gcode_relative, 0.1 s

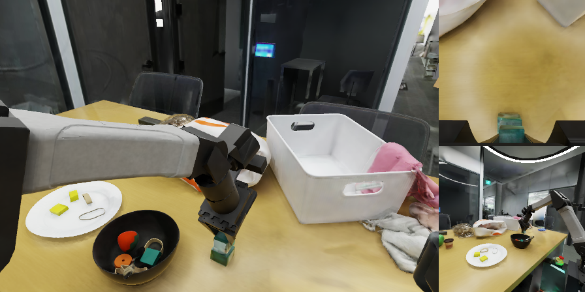R 454 -171 69, 46 -8 -88, -19 -98 -1, 29. Camera 90 -300 483, 83 32 -46, 37 -93 1

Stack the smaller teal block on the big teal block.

G91 G1 X-0.3 Y-0.5 Z-2.7 A0.0 B0.0 C0.0 S0.0
